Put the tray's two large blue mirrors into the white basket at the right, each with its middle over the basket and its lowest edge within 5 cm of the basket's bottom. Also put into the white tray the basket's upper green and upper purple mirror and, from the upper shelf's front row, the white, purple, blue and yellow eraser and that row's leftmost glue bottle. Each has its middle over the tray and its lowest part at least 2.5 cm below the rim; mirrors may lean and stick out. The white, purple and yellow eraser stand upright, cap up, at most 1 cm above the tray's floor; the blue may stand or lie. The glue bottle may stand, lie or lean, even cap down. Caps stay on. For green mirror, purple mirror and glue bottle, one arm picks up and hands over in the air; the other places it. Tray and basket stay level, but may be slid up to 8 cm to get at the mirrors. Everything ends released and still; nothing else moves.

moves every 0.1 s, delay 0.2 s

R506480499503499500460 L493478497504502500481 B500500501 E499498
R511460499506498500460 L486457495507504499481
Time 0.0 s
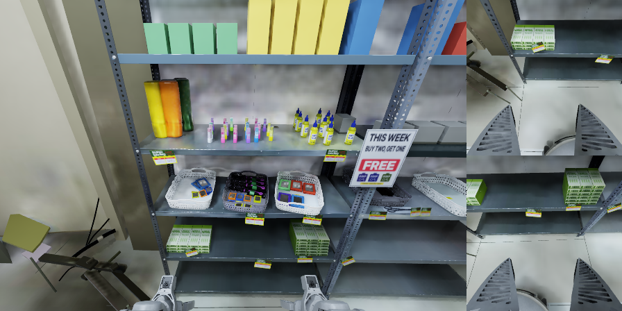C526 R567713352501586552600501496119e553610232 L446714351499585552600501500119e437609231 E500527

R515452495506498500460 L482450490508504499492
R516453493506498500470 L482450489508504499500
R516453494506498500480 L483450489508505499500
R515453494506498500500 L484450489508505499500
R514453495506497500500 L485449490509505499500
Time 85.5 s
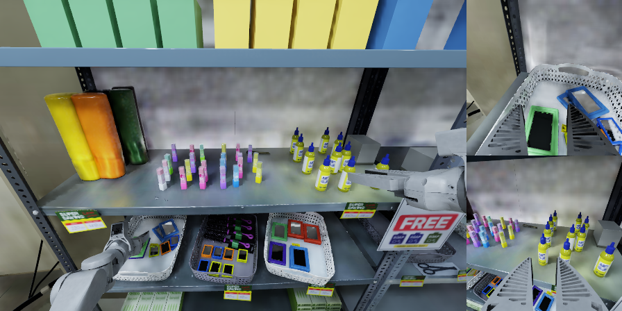C527 R578565348473541587596501529047e623580224 L395673392479555581597500524082e419609242 E500527

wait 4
L504501504e501500503
L515503516501499498500e502500514
L529504530502497496500e504500528
L538503541503495495500e505498540
L540503545502494495500e506495549
L535503543500492496500e507491554
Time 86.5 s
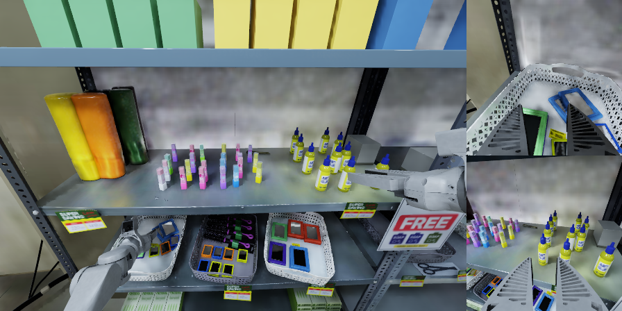C527 R578565348473541587596501529047e623580224 L403676400478555581596497528082e420609249 E500527

L527503537498490498500e508486556
L517502529497489500500e509483554
L504499521497489503500e508481548
L495497514497489504500e507481540
L490496508497491503500e505484531
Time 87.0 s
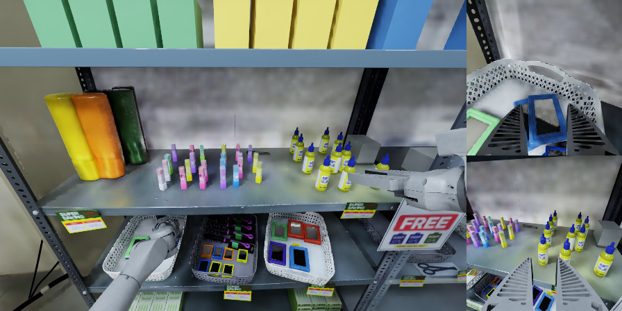C527 R578565348473541587596501529047e623580224 L419681415468559574590495543082e424604273 E500527

L491495505498494502500e503489519
L494496503e501495508
L499498502
hold
hold
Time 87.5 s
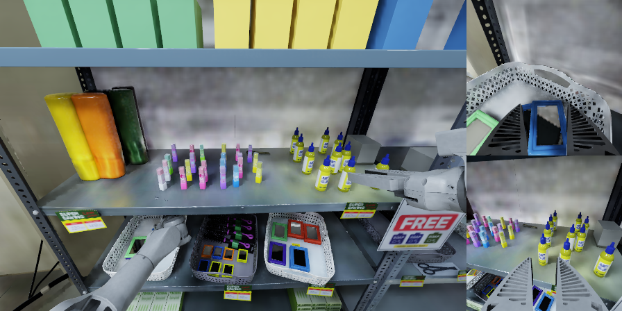C527 R578565348473541587596501529047e623580224 L416680417457560568585501553082e426598285 E500527

hold
L500505502e502499503
L498513506e507496509
L498517510e512494514
L499512508e510494513
L501504505e505497507
L501500503
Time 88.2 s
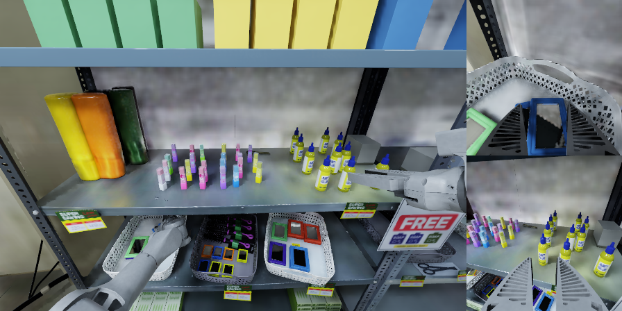C527 R578565348473541587596501529047e623580224 L415685419457560568585501553082e429597288 E500527

L502500501
hold
hold
L501500501500500500479
L501500500500500500479
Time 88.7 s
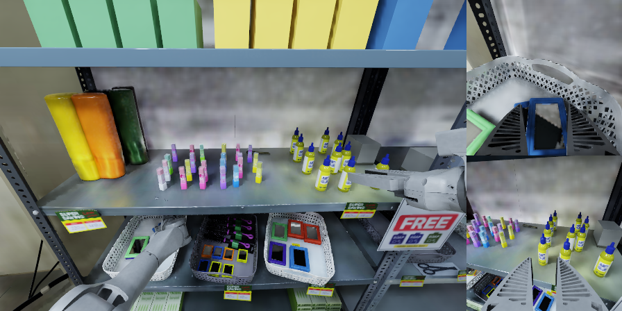C527 R578565348473541587596501529047e623580224 L415686420457560568585501553083e430596290 E500527

L500501500500500500490
L500501500500500500491
L500500500500500500491
L500501499
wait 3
L500494500
L500487500
L494474494505502503490
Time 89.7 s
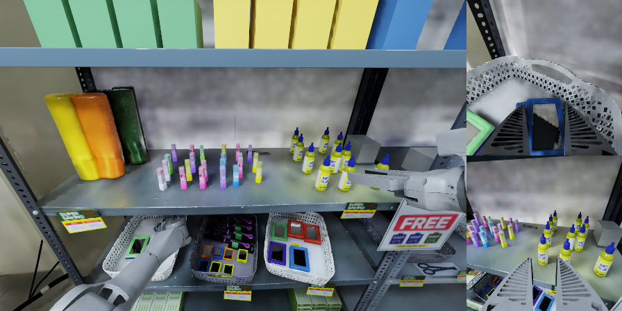C527 R578565348473541587596501529047e623580224 L416685420458560568585500553072e429597288 E500527

L490465488511505506490
L486466482512506507490
L487466481512506507490
L488464483512506507490
L488463483512506507490
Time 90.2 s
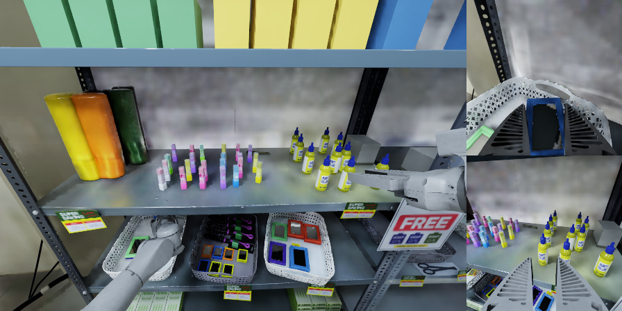C527 R578565348473541587596501529047e623580224 L413670417459546578588500547072e421601275 E500527

L492478489507504505490e489503476
L497495495502501502490e499503490
L502501499
hold
hold
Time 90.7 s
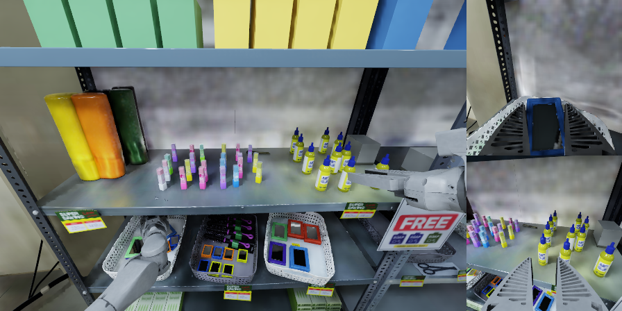C527 R578565348473541587596501529047e623580224 L409659412461533586591501541072e414603263 E500527

hold
L526497508502506500490e503501503
L594489524505520498490e512502512
L673476531508536496490e522503523
L619478519506524497490e516502517
L637468504508528497490e519501519
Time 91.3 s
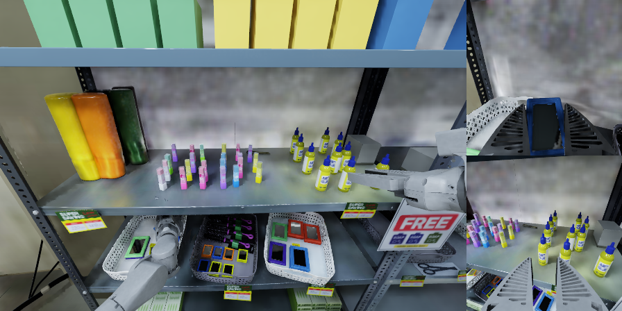C527 R578565348473541587596501529047e623580224 L437658417480530593598499521072e417604266 E500527

L603477500507521499490e514500514
L633469484508528498490e519500517
L657464466509535499490e522498520
L601474474506522498490e515499513
L546481488504510498490e507498508
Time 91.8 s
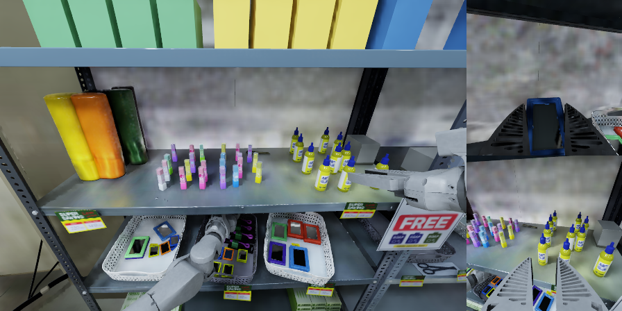C527 R578565348473541587596501529047e623580224 L507647414530519593595496470072e426604274 E500527

L524491493502505500490e504499504
L510494497
L500497501
L499498501
L499499501
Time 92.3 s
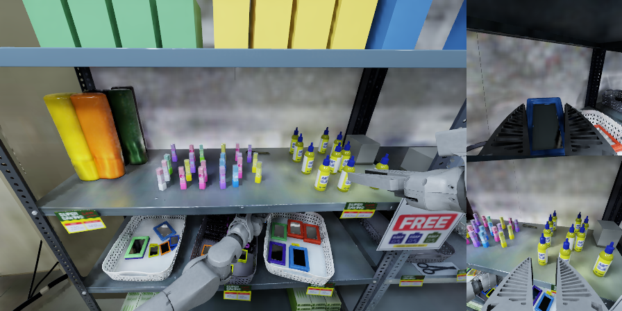C527 R578565348473541587596501529047e623580224 L529640408546514588589497454072e431604278 E500527

L499499501
hold
L516511497497503501490e506498507
L556539485489510504490e522492524
L595568466481518509490e542483541
L603577453480523515490e554471551
L582570452482522519490e557462549
L546552466488517520490e549461539
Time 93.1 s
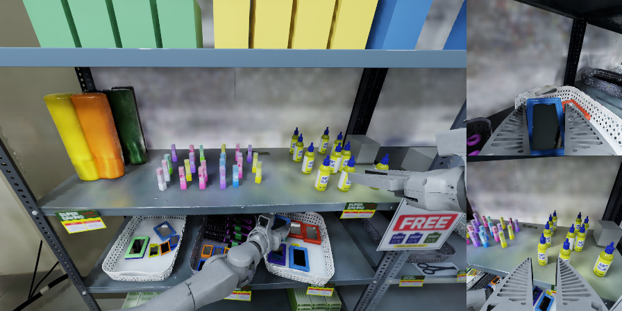C527 R578565348473541587596501529047e623580224 L556663396558536573579495439071e441600287 E500527

L520527484494511514490e532471524
L506506499498504506490e514486510
hold
hold
hold
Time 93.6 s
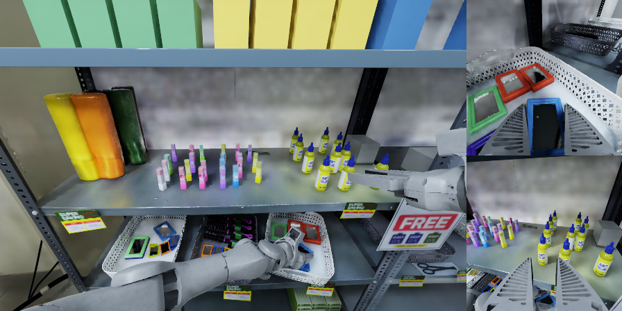C527 R578565348473541587596501529047e623580224 L573682384560560553565501424071e458587302 E500527

hold
L500501499500500500514
L500501499500500500513
L500501500500500500510
hold
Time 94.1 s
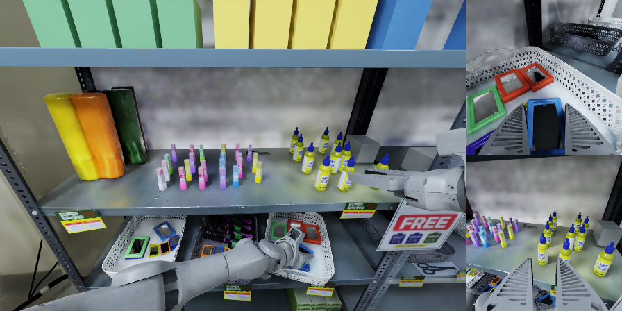C527 R578565348473541587596501529047e623580224 L574682384560560553565501424077e458587302 E500527

hold
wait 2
L501491500
L500484500
L487475513501498498500
L475468524503497497500
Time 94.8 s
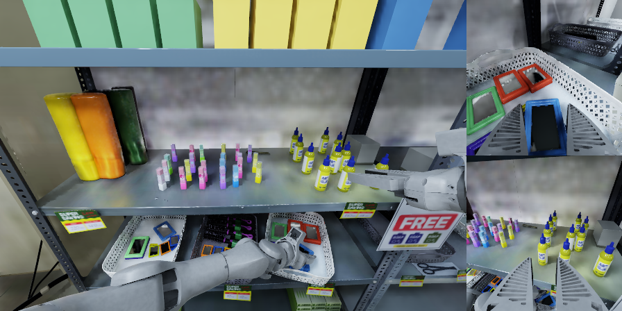C527 R578565348473541587596501529047e623580224 L574680383561560552565500424082e457587302 E500527

L479481518502498499500
L490496507
L497501502
L498500501
hold
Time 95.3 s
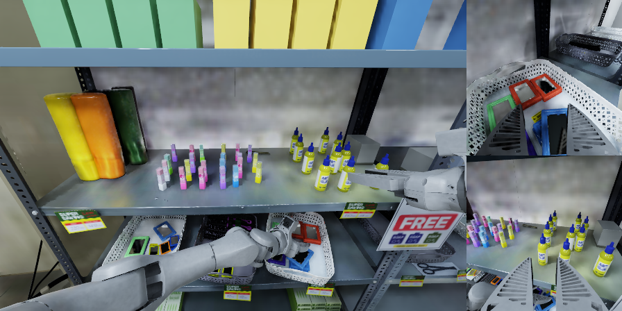C527 R578565348473541587596501529047e623580224 L568671389561557555567500426082e449586303 E500527

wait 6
L497497506501498499500e499502498
L487489522503492496500e496507494
L469480541505483493500e492513488
L445477555505475491500e488518482
L417479561505468491500e485523476
L386487558505463492500e483525471
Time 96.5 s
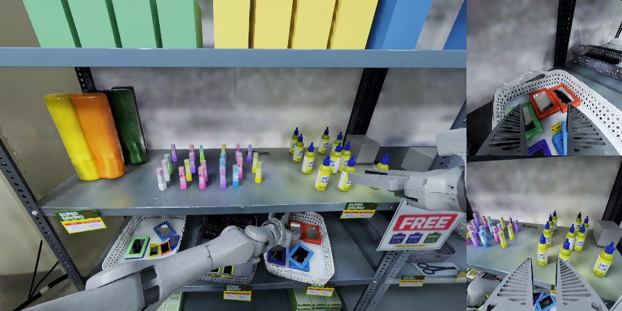C527 R578565348473541587596501529047e623580224 L558664403554550568579498439082e446589300 E500527

L359497545504459493500e481526467
L338507527503458495500e480525464
L331514504502459497500e480522462
L338519482501462499500e482519463
L360519469501467501500e485515467
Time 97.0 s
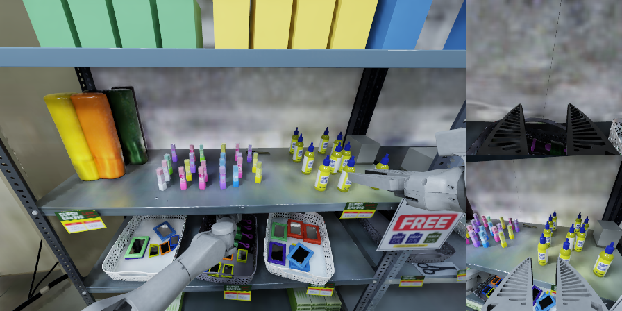C527 R578565348473541587596501529047e623580224 L487657428499538592599489506082e437600286 E500527

L393515466500475501500e490510474
L437510475500485501500e494506483
L477505488500494501500e498503493
L496502496
hold
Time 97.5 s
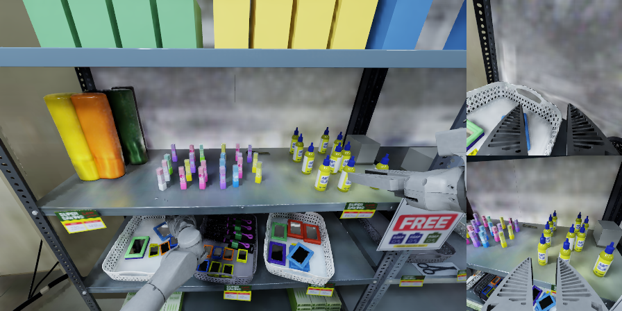C527 R578565348473541587596501529047e623580224 L432662416458537583587489548082e431606274 E500527

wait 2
L490506501498498500500e501499503
L470519504492494500500e504494514
L455534504484490498500e508489527
L460543499480489495500e512485533
L479542494481491493500e513484532
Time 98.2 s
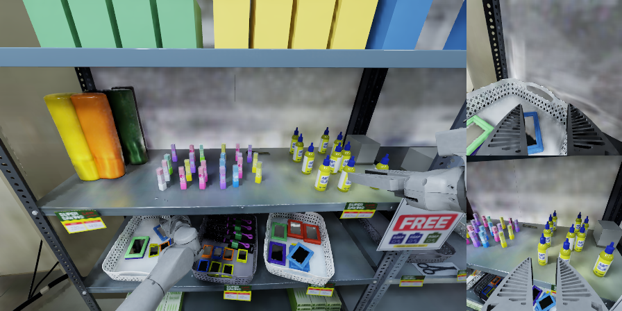C527 R578565348473541587596501529047e623580224 L422668416452544576583493555082e432605276 E500527

L496529494487495493500e509488523
L503511499494498496500e504494510
L502502500
hold
hold
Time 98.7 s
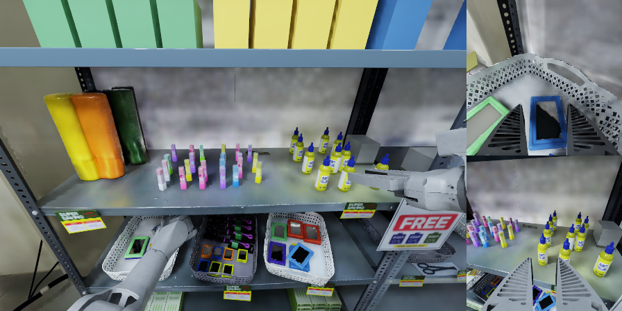C527 R578565348473541587596501529047e623580224 L413683413449563558576500565082e435600287 E500527

hold
L499503502e501499502
L497510504e504494509
L497515506501499500500e506490514
L497512505e506491513
L501504504e504495507
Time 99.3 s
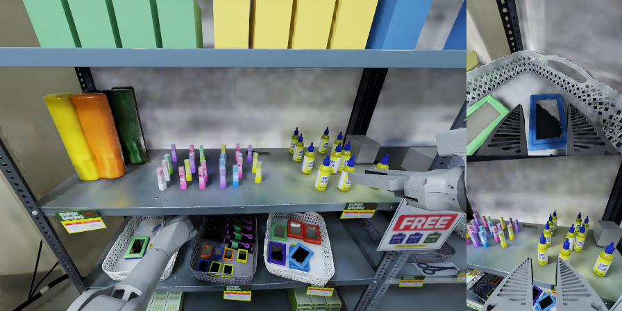C527 R578565348473541587596501529047e623580224 L413686414449564558575501566082e436598289 E500527

L502500503
L501500502
L501500501
hold
hold
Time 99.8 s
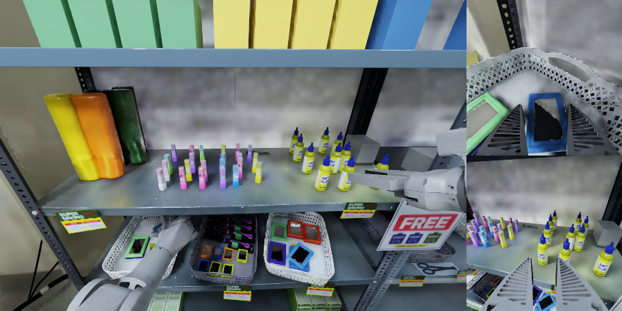C527 R578565348473541587596501529047e623580224 L412688415448563558575501566083e438596292 E500527

hold
hold
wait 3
L500500500500500500479
L500500500500500500479
L500501500500500500490
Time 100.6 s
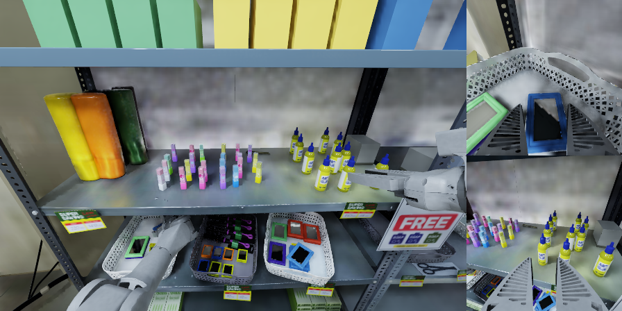C527 R578565348473541587596501529047e623580224 L412688415449563558575500566077e438596292 E500527

L500501500500500500491
L500500500499500500491
hold
hold
hold
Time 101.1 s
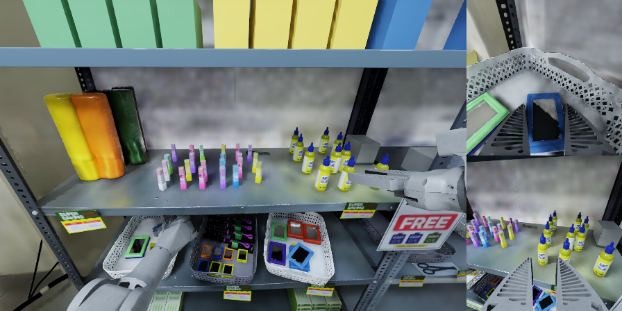C527 R578565348473541587596501529047e623580224 L412688415449563558575500566071e437596292 E500527

hold
L500494499
L500488500
L507473488506505504490
L514462475511510507490
L517462462511513509490e486538420
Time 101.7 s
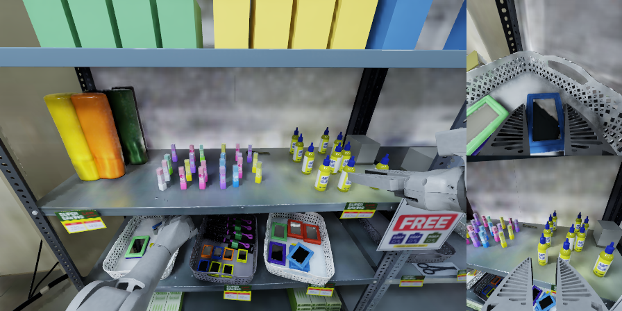C527 R578565348473541587596501529047e623580224 L413683415449562559576500565071e436598288 E500527

L516465460510512509490e487526425
L519465462511512508490
L519463464512513509490
L509479478507507505490
L502496491501502502490e499501486
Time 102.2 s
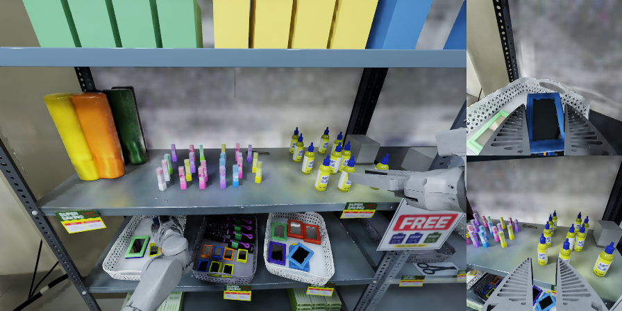C527 R578565348473541587596501529047e623580224 L422661401456540580588500548071e430611257 E500527

L500497499
L502499500
L502499500
L501499501
L501499501
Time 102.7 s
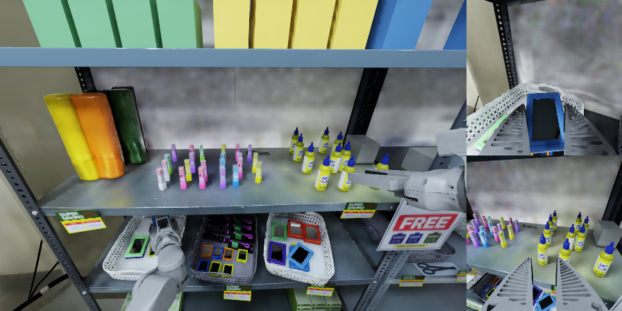C527 R578565348473541587596501529047e623580224 L423658397458536583589501545071e427612249 E500527

hold
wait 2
L515498506501504499490e500500502
L554492520503512497490e502499511
L602484533506522496490e505498523
L639476535508530495490e507496532
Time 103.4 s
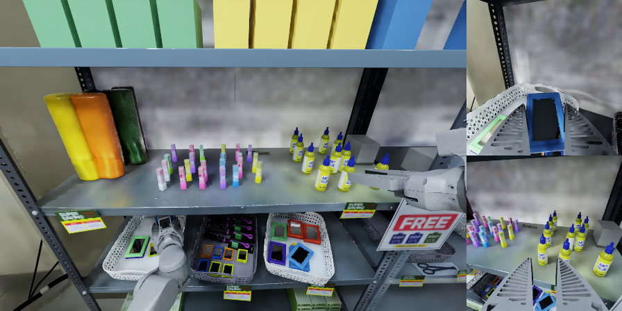C527 R578565348473541587596501529047e623580224 L430658399463536586592500540071e428612251 E500527

L655471523509535495490e507494535
L654471506508535496490e507493535
L635477490507532498490e507492532
L603483484506526499490e505493525
L559490488504515499490e502495516
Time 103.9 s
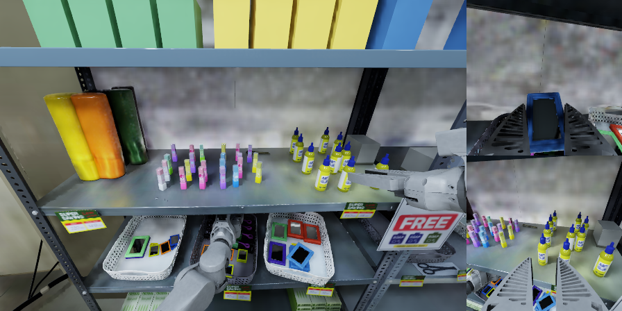C527 R578565348473541587596501529047e623580224 L505648407520525595598491482071e431610264 E500527

L520494496501505500490e500497507
L502498501
hold
hold
hold
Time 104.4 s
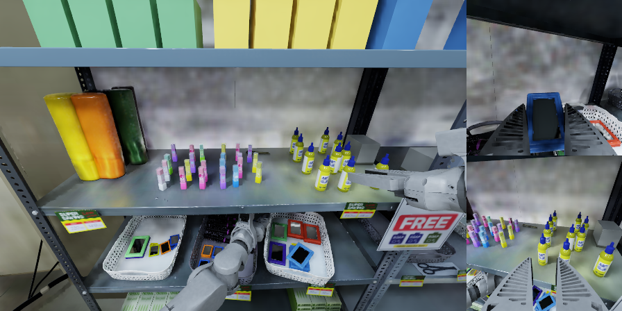C527 R578565348473541587596501529047e623580224 L527644403538521590593492463071e433608271 E500527

hold
L507506499498500499490e504499504
L529520495493501498490e515497514
L557535487487503499490e531493527
L575544480483504501490e543486538
L579546472483505506490e552478543
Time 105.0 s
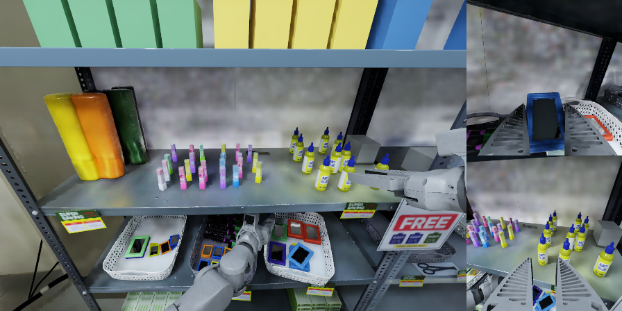C527 R578565348473541587596501529047e623580224 L536652401539528588592487463071e438606275 E500527

L570541470485506511490e555470542
L551534474489505514490e553466537
L530523482493504516490e547465529
L513512493497502515490e537470521
L505503500500501509490e524479512
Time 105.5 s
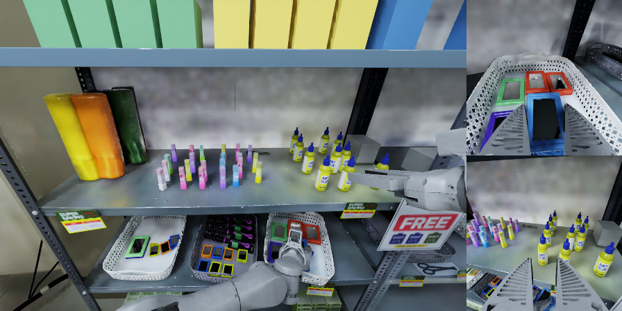C527 R578565348473541587596501529047e623580224 L568677383539558572590491458071e461596292 E500527

L502498503501500503490e510491505
L500498504
hold
hold
hold
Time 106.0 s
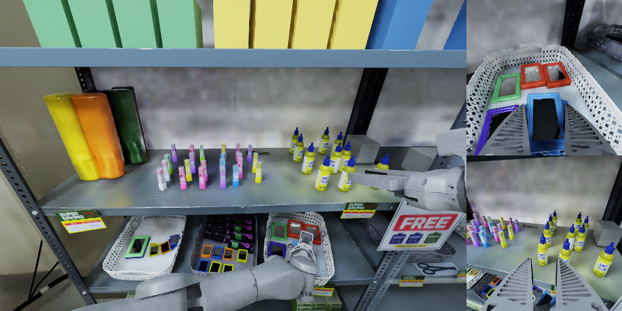C527 R578565348473541587596501529047e623580224 L570680382533563570590500457071e470588297 E500527

hold
L500499500500500500514
L500499500500500500514
L500499500500500500510
hold
hold
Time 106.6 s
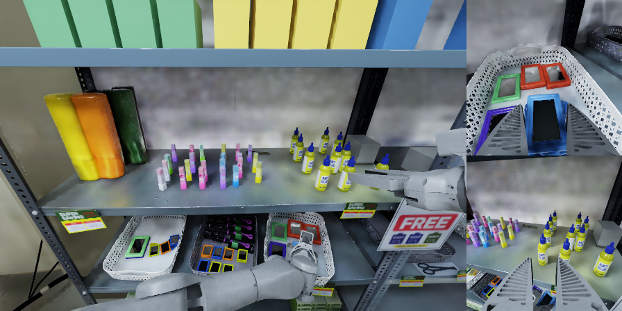C527 R578565348473541587596501529047e623580224 L570680382533563570590500457082e470588297 E500527

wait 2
L500493500
L500486500
L488475511500502500500
L476468522501503500500
L480479519
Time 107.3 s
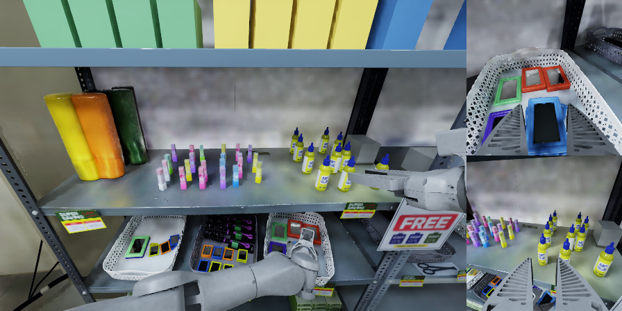C527 R578565348473541587596501529047e623580224 L570675383533563570590500457082e468588298 E500527

L492495506
hold
hold
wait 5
L496503503500500500460
L492506507500500500460
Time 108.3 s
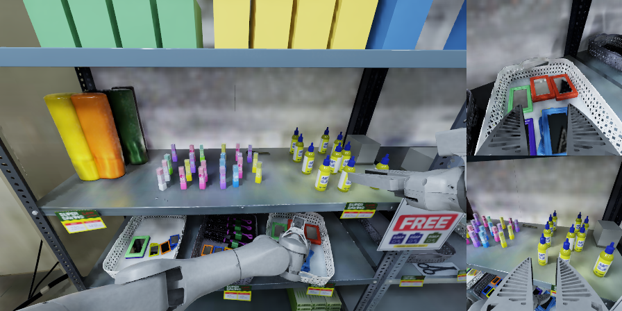C527 R578565348473541587596501529047e623580224 L564668388535562570589501455082e459586302 E500527

L490507509500500500460
L490506511500500499473
L490506511501500499482
L491505510
L491505510
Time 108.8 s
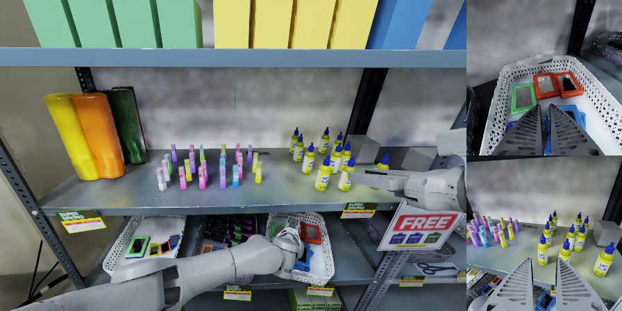C527 R578565348473541587596501529047e623580224 L561672391535563570589500455013e458586303 E500527

L491506510
L490506511
L490506511
L490505511
L491504510501501500500
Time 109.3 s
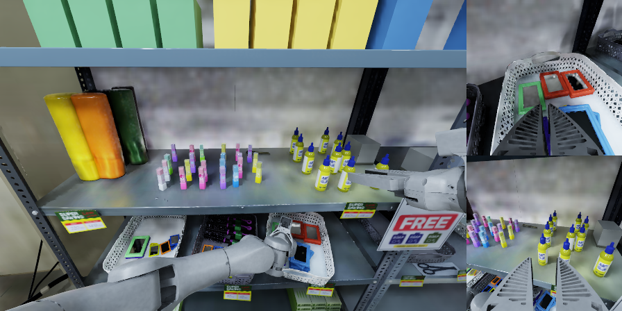C527 R578565348473541587596501529047e623580224 L556676395535562570589500455011e456586303 E500527

L495507508
L498511508
L502512506
L504511505
L504511505
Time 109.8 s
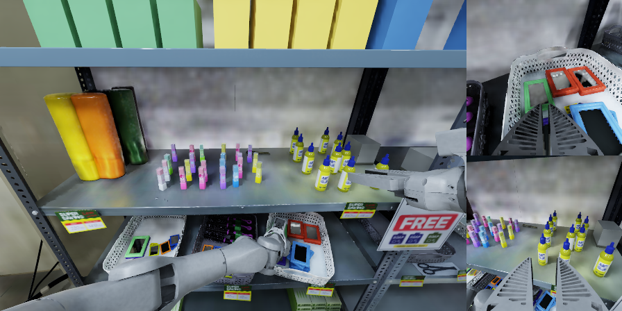C527 R578565348473541587596501529047e623580224 L553681398535562570589500455011e457586303 E500527

L503507504
L503504503
L503504502
L503505502
L503505502
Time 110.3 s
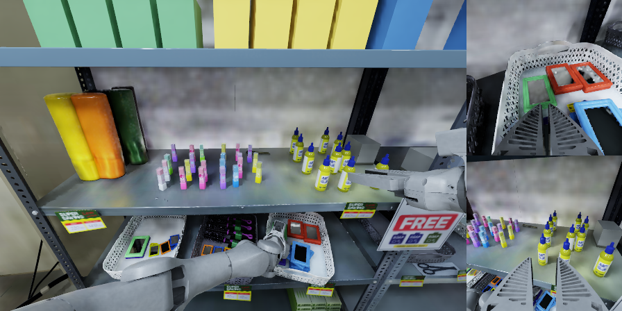C527 R578565348473541587596501529047e623580224 L553686400535562570589500455011e463585302 E500527

L503502505
L504500507
L504499508
L504498509
L504497509
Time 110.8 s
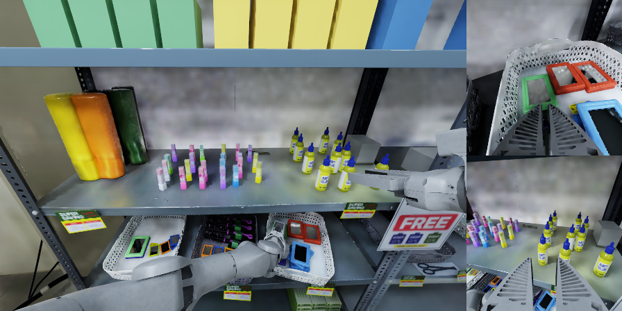C527 R578565348473541587596501529047e623580224 L554688402535562570589500455011e468583302 E500527

L504497509
L503490503
L502483497
L499471485
L499460475
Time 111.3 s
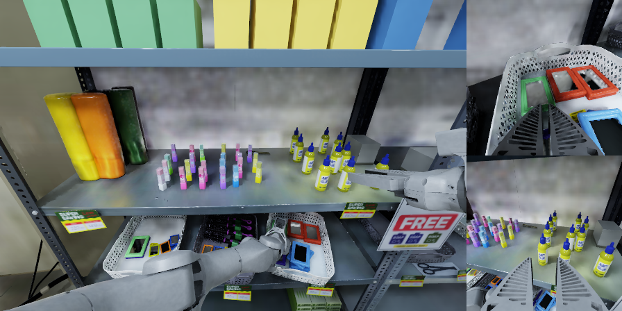C527 R578565348473541587596501529047e623580224 L556685404536562570589500454011e470581303 E500527

L501454471
L501455472
L500474483
L500493494
hold
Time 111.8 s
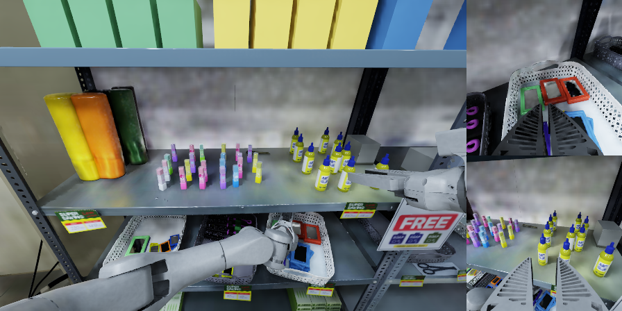C527 R578565348473541587596501529047e623580224 L556665393536562570589500454011e452585304 E500527

hold
hold
Le499501499
L500501499499500497500e495505496
L500502498498501493500e488510492
L498503497497501490500e482515487
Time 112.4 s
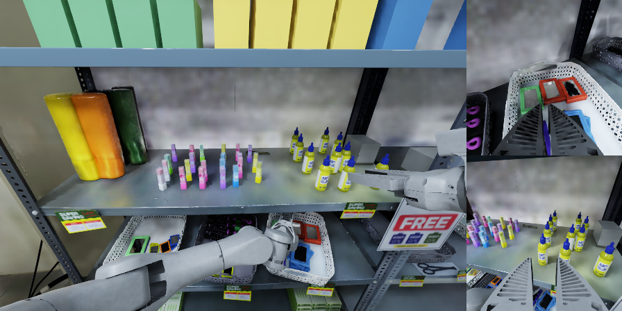C527 R578565348473541587596501529047e623580224 L556664392536562570589500454011e450586303 E500527

L494503497497501488500e477519481
L488502496498501486500e472522475
L480502496499501486500e468523469
L470500496501501486500e465522464
L462498494503502487500e461520458
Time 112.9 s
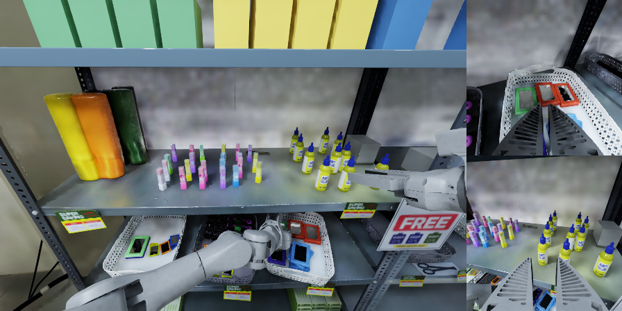C527 R578565348473541587596501529047e623580224 L553663392550555567586479453011e439594294 E500527

L452497490504502489500e459516454
L445495484506504492500e458512450
L441494477508506495500e458506447
L441494468508508498500e459500446
L444494459509511501500e460493447
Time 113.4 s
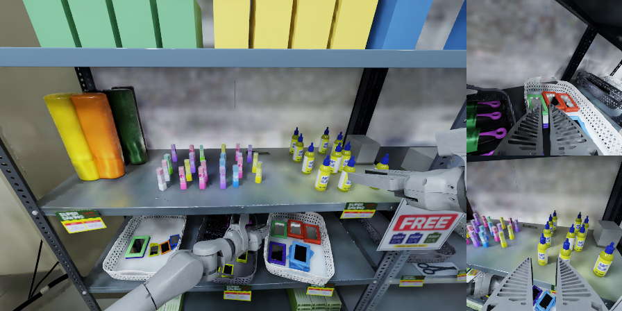C527 R578565348473541587596501529047e623580224 L531657390563537568578467446011e419601273 E500527

L449494450509513505500e462486449
L455496441508515508500e464481452
L462498435507518509500e467476457
L469501431505520511500e471473463
L475503430504520512500e475472468
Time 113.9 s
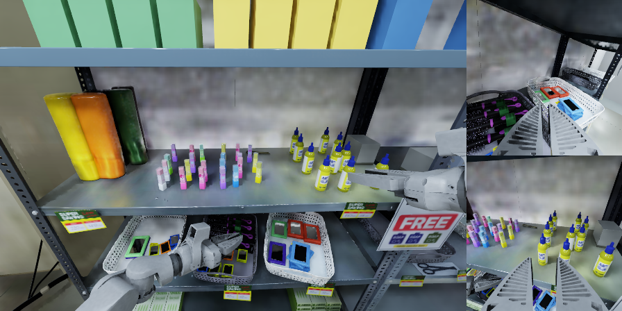C527 R578565348473541587596501529047e623580224 L504650370575530559565483426011e400596249 E500527

L480504430503520511500e478472473
L483506434501519511500e482473479
L485507441500517510500e485476484
L489506451500514509500e489480488
L492505463500511507500e492486492
